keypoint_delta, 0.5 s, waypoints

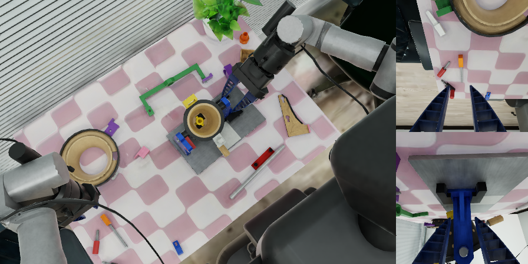R 90 1047 355, -54 71 -45, 64 -1 -77, 41. L -277 978 41, 14 98 -17, 77 0 63, 33. Camera 1120, 0 97 25, 100 0 0

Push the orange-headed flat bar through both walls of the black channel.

R501500500502500497495500503 L500580498498500496505500502
